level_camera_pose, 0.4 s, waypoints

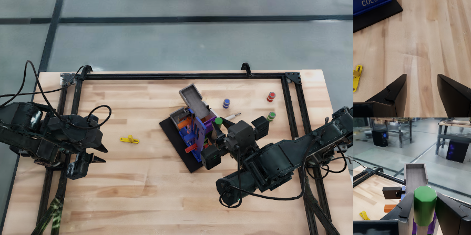R 103 692 310, -48 26 84, 86 -1 50, 20. L -228 817 263, 57 81 -13, -2 -14 -99, 30. Camera 1041, -1 90 43, 100 1 0
R526673328452526584586499550020 L443704316557581487498486401030

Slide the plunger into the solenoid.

R526675328452527583586499550000 L443705316557581488498487401030
